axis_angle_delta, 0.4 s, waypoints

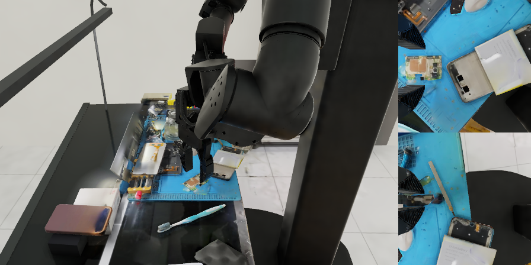R 163 -83 46, 0 -6 -100, 4 100 -6, 19. L 183 124 38, 0 0 -100, -73 69 0, 55. Camera 117 812 611, 7 -84 -54, -100 -9 0

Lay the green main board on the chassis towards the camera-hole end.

right position: 0.0 0.0 0.0; rotation: 0.92 -0.30 0.25 0.1; gripper: 1.5
left position: -0.4 -0.2 -2.9; rotation: 0.19 -0.25 0.95 0.5; gripper: 5.7
